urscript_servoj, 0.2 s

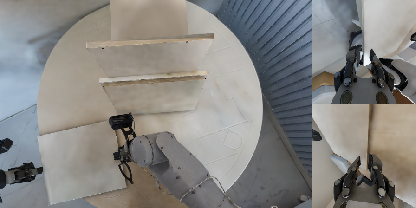R joints -72 -90 44 -82 -50 28 71, 247 121 43, -11 49 -86, 20 -84 -51, 22. L joints 114 -34 -90 -84 1 -15 -56, 191 409 36, 10 -50 -86, 19 -84 51, 23. Camera 300 -7 896, 14 1 -99, 0 -100 -1
servoj([-1.2567, -1.5662, 0.7717, -1.4336, -0.8657, 0.4841, 1.2475]) # right
rq_move(208) # right
servoj([1.9968, -0.5928, -1.5759, -1.4710, 0.0109, -0.2595, -0.9779]) # left
rq_move(207) # left

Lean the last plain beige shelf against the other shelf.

servoj([-1.2542, -1.5684, 0.7721, -1.4201, -0.8607, 0.4818, 1.2429]) # right
rq_move(210) # right
servoj([1.9919, -0.5961, -1.5737, -1.4671, 0.0140, -0.2582, -0.9757]) # left
rq_move(209) # left
